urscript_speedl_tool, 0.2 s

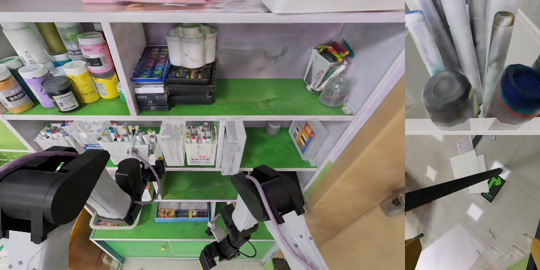R 42 811 181, -51 82 -24, 73 57 38, 94. L -201 537 439, 0 29 96, 100 -2 0, 76. Camera 605, 0 68 73, 100 0 0

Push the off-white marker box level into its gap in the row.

speedl(in_tool([0.000, 0.000, 0.000, 0.00, 0.00, 0.00]), a=5) # right
rq_move(0) # right
speedl(in_tool([0.001, 0.001, 0.001, 0.00, 0.00, 0.00]), a=5) # left
rq_move(147) # left
